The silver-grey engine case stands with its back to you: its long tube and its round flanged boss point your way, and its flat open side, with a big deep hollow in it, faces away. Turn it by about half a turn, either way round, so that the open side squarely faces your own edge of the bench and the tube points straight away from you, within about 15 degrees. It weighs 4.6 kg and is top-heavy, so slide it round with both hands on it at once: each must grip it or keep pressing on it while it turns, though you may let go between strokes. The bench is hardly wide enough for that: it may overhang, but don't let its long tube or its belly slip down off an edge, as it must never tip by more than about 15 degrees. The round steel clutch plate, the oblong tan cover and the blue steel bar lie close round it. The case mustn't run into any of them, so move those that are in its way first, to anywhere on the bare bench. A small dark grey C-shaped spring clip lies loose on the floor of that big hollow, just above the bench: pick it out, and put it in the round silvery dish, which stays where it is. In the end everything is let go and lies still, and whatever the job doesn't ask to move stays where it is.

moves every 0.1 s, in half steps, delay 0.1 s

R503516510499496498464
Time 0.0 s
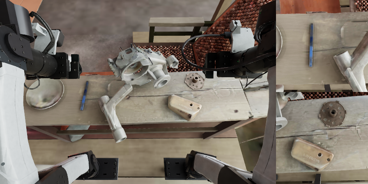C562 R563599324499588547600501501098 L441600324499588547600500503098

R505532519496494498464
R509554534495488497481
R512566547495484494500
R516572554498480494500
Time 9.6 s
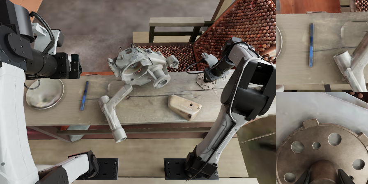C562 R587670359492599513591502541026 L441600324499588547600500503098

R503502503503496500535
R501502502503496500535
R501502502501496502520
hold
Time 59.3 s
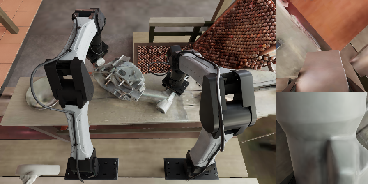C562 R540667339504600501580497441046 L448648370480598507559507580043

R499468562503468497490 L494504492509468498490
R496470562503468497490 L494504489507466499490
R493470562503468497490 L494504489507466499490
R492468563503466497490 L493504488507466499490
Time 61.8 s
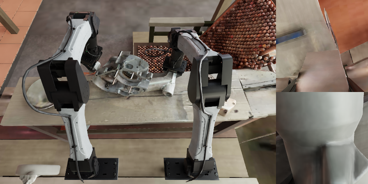C562 R541667363501600499594498467045 L443648363479598500531507595042

R482480548506474498490 L493496475501480502490
R482482548509474498490 L494496474501480502490
R481482546509474498490 L495496475501480502490
R480482545509474498490 L495496475501480502490
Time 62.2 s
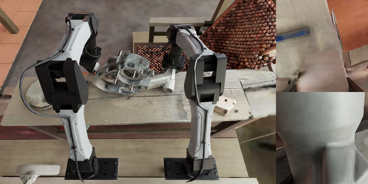C562 R540667369500600498597499475045 L443648360479598498522507597042

R481482536509478498490 L495496478501484502490
R481482534509480498490 L496496480501484502490
R481482531510480497490 L496496480501486502490
R480486529510482497490 L496496480501486502490
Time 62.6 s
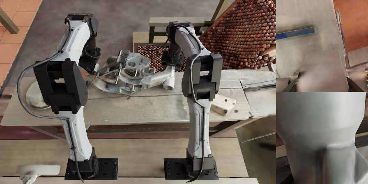C562 R539667372500600498598500480045 L443648359479598498518506598042

R482492525512482498490 L496496480503488503490
R484498521512484498490 L498496481503490503490
R484504521513486497490 L498496481503490503490
R484508518512486498490 L498496481503490503490
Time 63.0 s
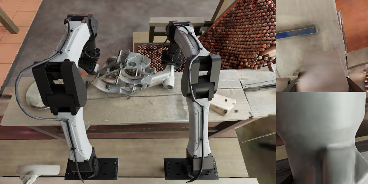C562 R539667373499600498598500482045 L443648358479598499516505599042

R484508518512486498540 L496496483501490504527
R484508518512486498540 L496496483501490504527
R485506517512488498536 L495496481500490503523
R491500508506494498506 L495486484500494503500
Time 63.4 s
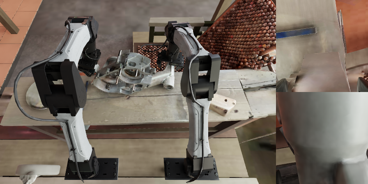C562 R538669376499600502599501486084 L443650358479598499514504599067

R497494503 L495478491
R498490501 L497476493
R499490498 L497478493
R499492498 L497480493
